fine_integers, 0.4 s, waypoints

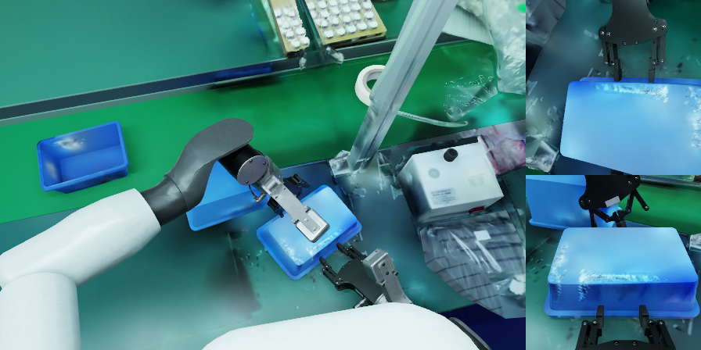R 270 -166 20, 83 38 -41, 42 -91 0, 43. L 399 -112 57, -5 -44 -90, -47 80 -36, 0. Camera 107 28 833, 43 -10 -90, -22 -97 0
27017,-16641,2050,-24043,-5216,-15533,4334,39881,-11245,5726,6932,-28293,6305,0

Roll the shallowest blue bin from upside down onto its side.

26822,-16715,2049,-24037,-5233,-15532,4441,38699,-11765,6538,6802,-28183,6371,0
